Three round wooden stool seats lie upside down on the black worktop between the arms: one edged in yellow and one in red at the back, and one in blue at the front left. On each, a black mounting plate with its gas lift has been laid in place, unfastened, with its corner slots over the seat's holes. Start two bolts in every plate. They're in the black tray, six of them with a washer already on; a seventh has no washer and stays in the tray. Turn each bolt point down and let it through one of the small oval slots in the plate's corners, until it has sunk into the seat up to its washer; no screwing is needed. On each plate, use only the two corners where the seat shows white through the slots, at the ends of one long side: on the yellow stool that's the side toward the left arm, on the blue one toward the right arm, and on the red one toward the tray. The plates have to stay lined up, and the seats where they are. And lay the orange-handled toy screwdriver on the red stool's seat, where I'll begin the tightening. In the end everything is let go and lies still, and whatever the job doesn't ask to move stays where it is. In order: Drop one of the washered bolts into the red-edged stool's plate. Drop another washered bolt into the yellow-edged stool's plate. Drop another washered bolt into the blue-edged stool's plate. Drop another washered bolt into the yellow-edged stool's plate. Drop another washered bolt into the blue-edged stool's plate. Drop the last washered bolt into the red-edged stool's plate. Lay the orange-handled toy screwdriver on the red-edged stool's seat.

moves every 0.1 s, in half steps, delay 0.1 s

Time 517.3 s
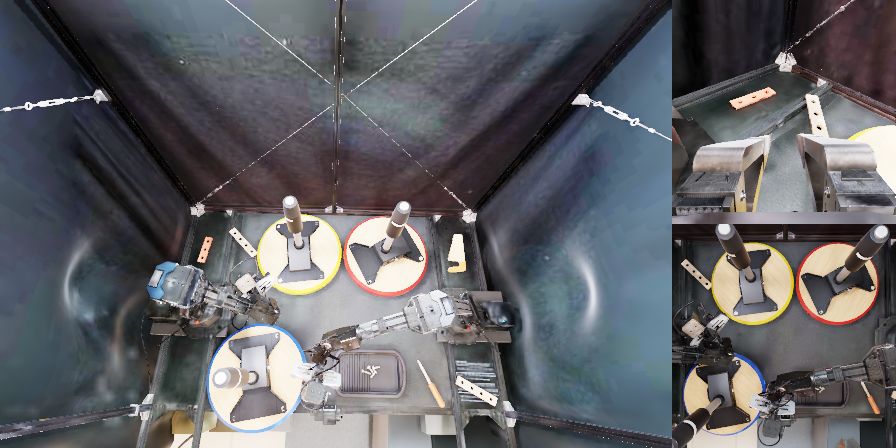C564 R479783233469561427595515472011 L421777334441538571426509433019

R446474479469516506490
R453478482474514504490
R454478485476514505490
R454478485476514505490
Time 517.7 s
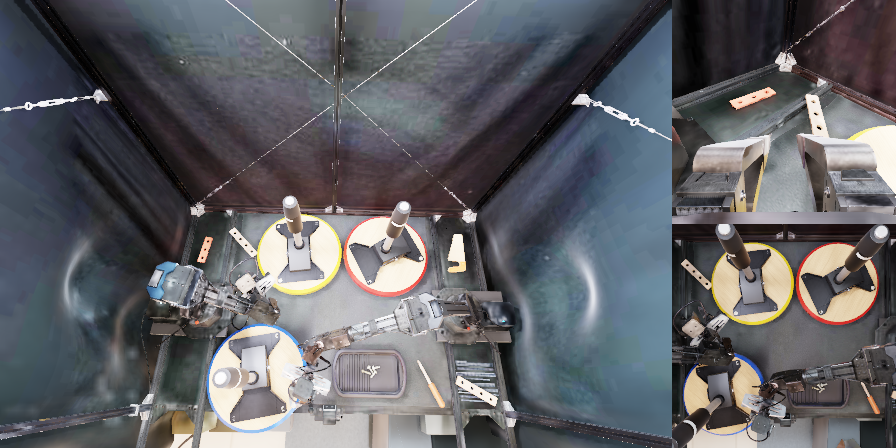C564 R471783229461549422591511461011 L421777334441538571426509433019

R459478489480512507490
R473478491487508505490
R482482492490506504490
R483484493490504504490
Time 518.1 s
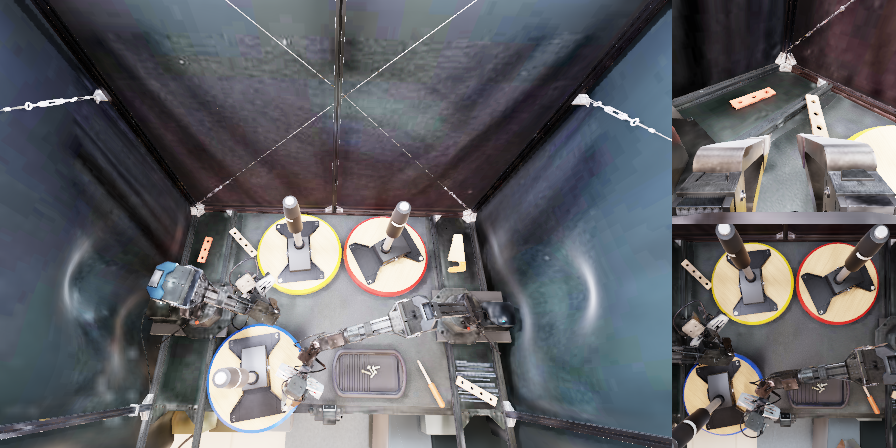C564 R466784228456542421589508455011 L421777334441538571426509433019

R483488493492504503490
R483488495492504503490
R483486493492504503490
R486490492492504503490
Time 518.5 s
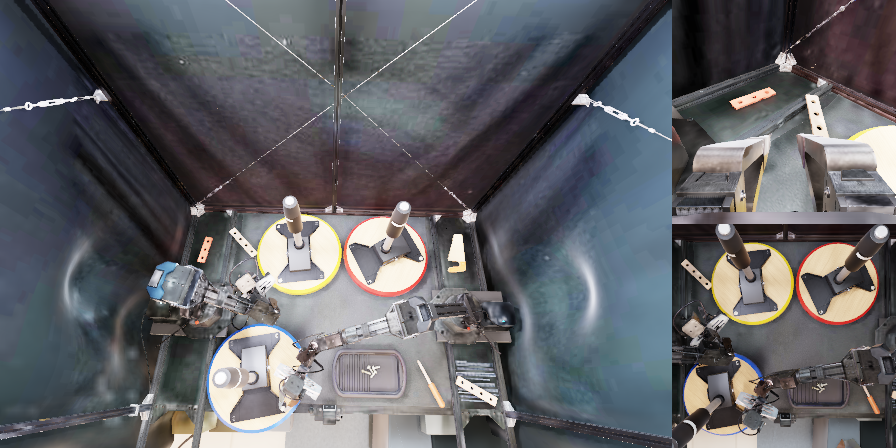C564 R464786227454540421588506452011 L421777334441538571426509433019

R488484493494504504490
R494478493494500504490
R494474493496500505490
R497474492498498506490
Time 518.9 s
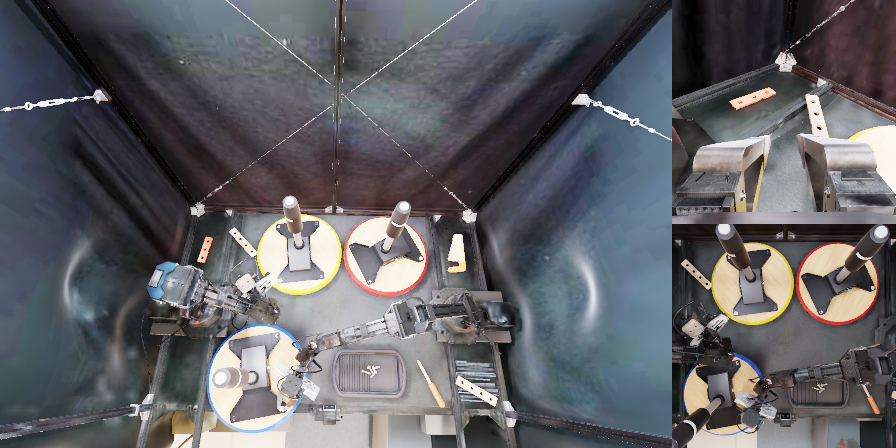C564 R462787227453539421587504450011 L421777334441538571426509433019

R499476493498498506490
R499474493498498506490
R500478496
R500480496
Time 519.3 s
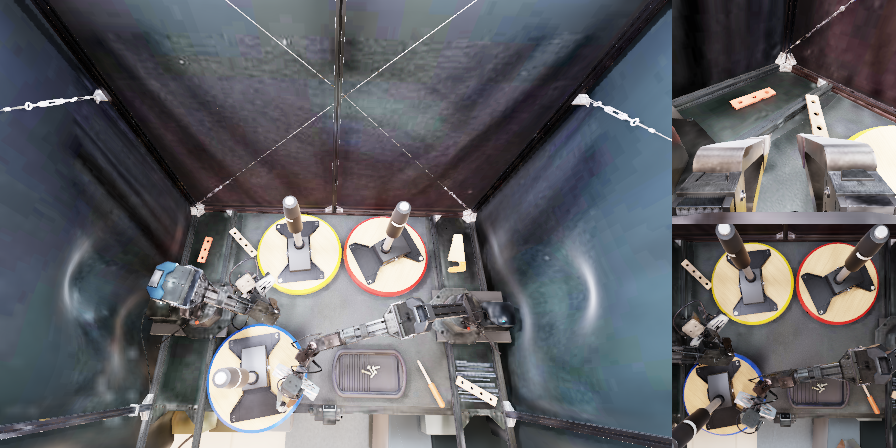C564 R462786227453538420587505451011 L421777334441538571426509433019

R500484496
R500484496
R501488498
R502488496
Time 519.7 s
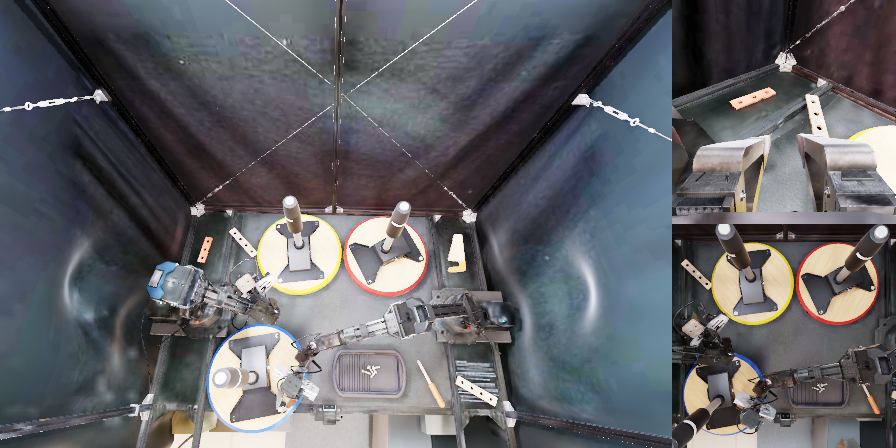C564 R462786227453537420587505451011 L421777334441538571426509433019

R502490496
R501492498
R500496500
hold
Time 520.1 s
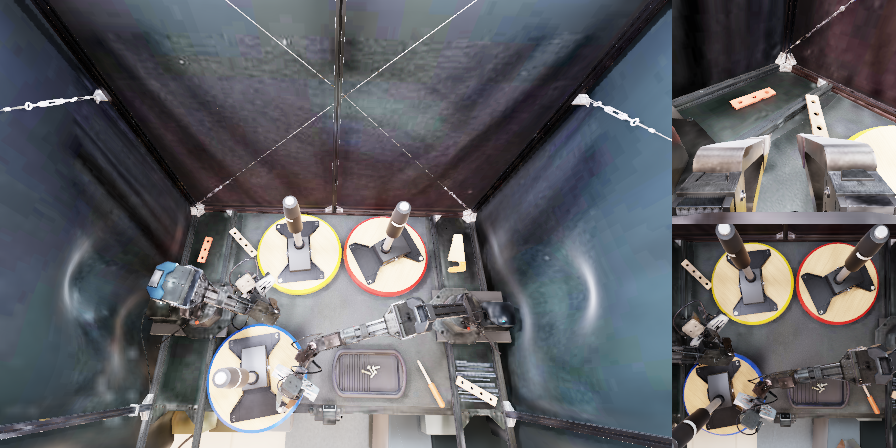C564 R462784226453537420587506451011 L421777334441538571426509433019

hold
R502506501501500498490
R504514500500500496490
R504522500
R506528500500500494490
R506534500501500492490
R506538500501500492490
R506538500501500492490
R506542500501500492490
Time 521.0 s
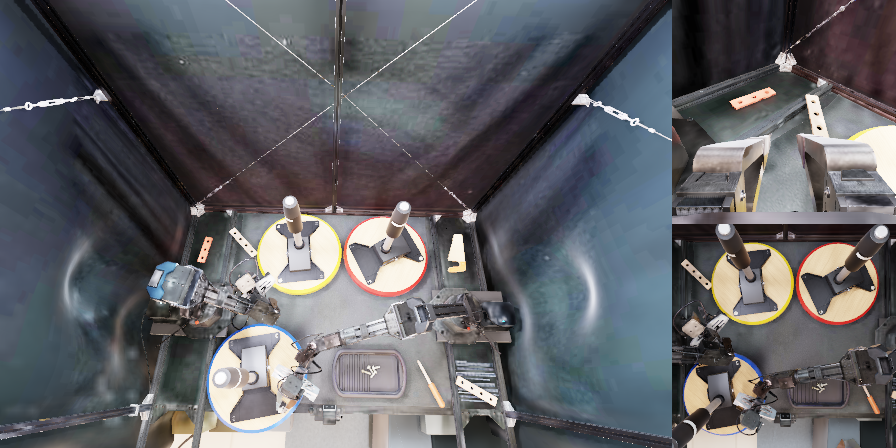C564 R462785226453537420587505451011 L421777334441538571426509433019

R506542502501500492490
R506548502502500490490
R506548500502500490490
R506548502502500490490
R506548502501500492490
R506548502501500492490
R506548502502500490490
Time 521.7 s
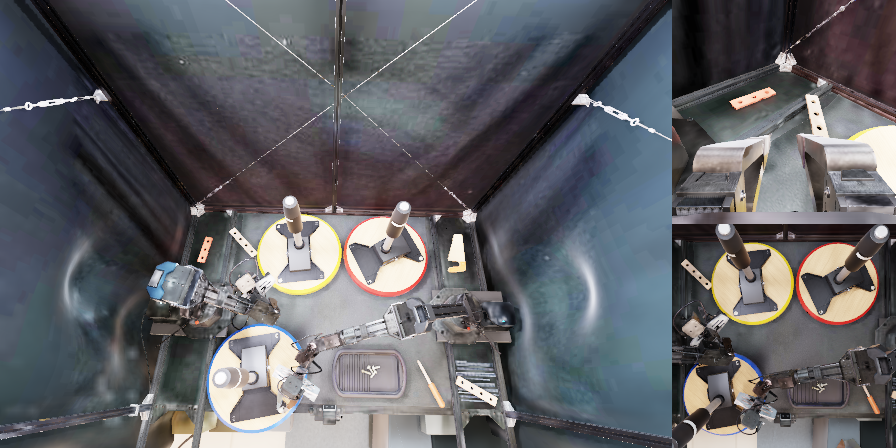C564 R462786226454537420587504451011 L421777334441538571426509433019

R506550502502500490490
R506548502501502492490
R504542502501502492490
R503542503501502492490
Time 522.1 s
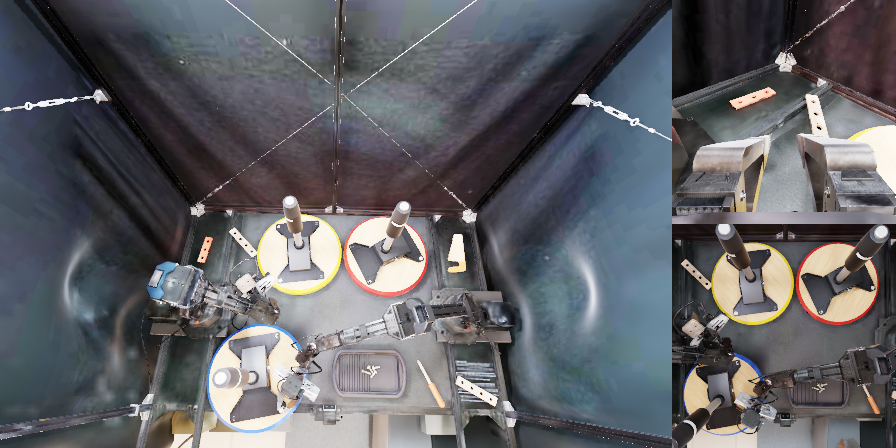C564 R462787226454538420587504451011 L421777334441538571426509433019

R506544500503500493490
R506542502503500493490
R506542502501500492490
R506534502500500494490
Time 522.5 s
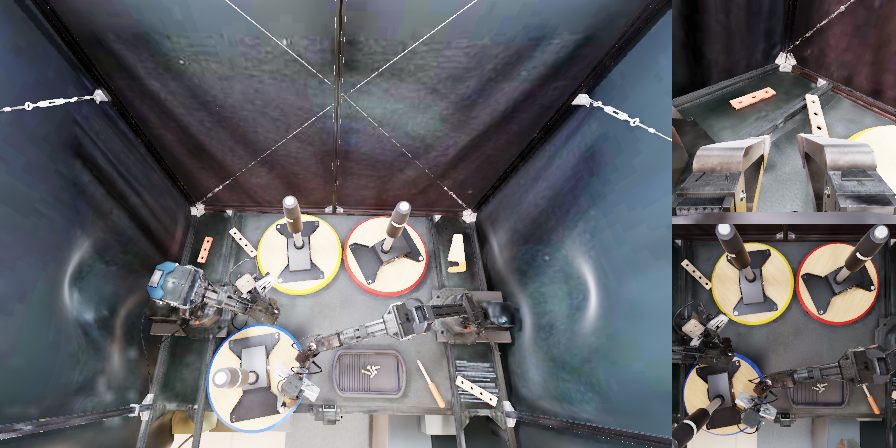C564 R463789226454539420587503451011 L421777334441538571426509433019

R504522502
R502508501
R501506503
hold
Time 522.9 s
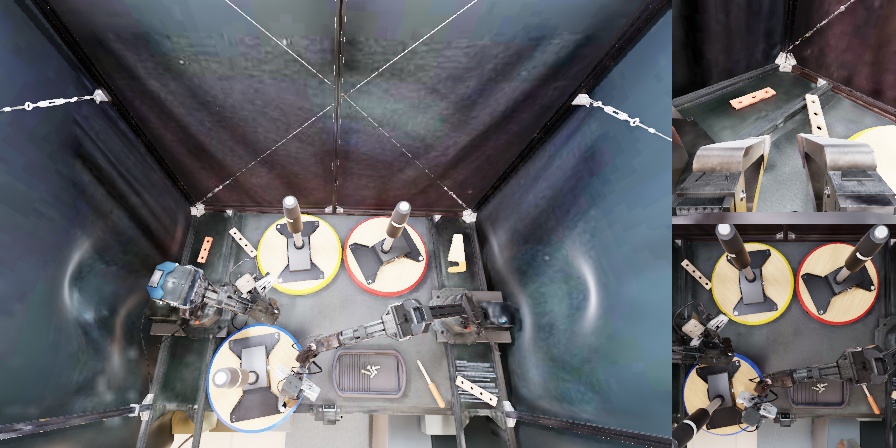C564 R463792226455540420587502451011 L421777334441538571426509433019

R501504503
hold
R499504502
hold
hold
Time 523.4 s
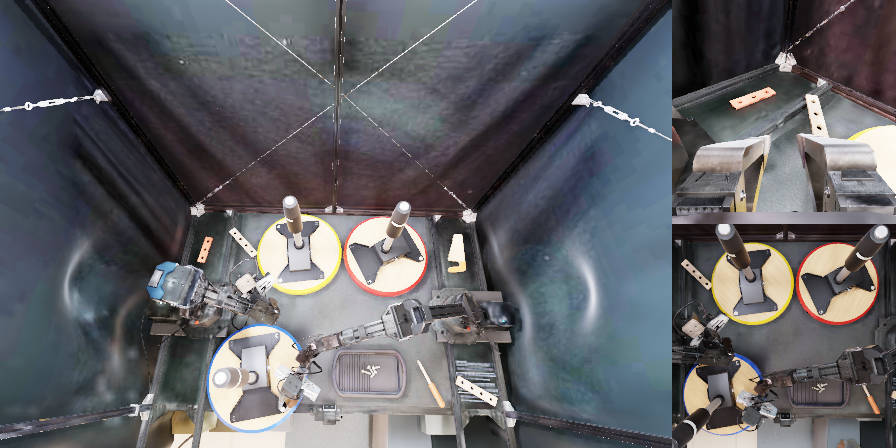C564 R463792226455539420587501451011 L421777334441538571426509433019

hold
hold
R499500502500500500514
R500500500500500500508
R500498500500500500505
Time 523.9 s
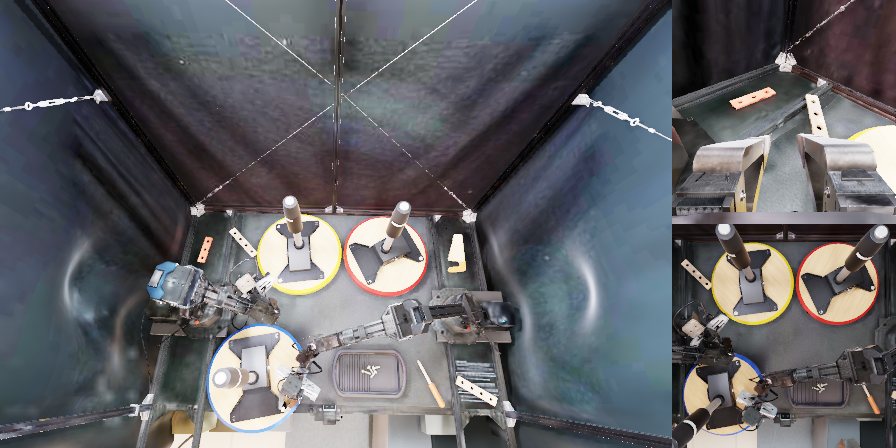C564 R463792226455540420587501451016 L421777334441538571426509433019

hold
hold
R497494501
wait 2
R497496501
R500496500
R500496500
R498494499
hold
R498494499
